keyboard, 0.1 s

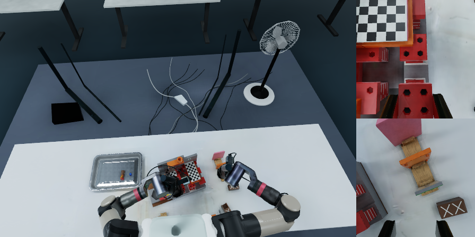R 269 1258 459, -2 94 34, 98 8 -16, 46. L -6 1314 394, 47 87 18, 33 1 -94, 40. Camera 1426, -1 82 57, 100 2 0

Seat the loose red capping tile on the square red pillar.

L> w1 k2 j1 x40
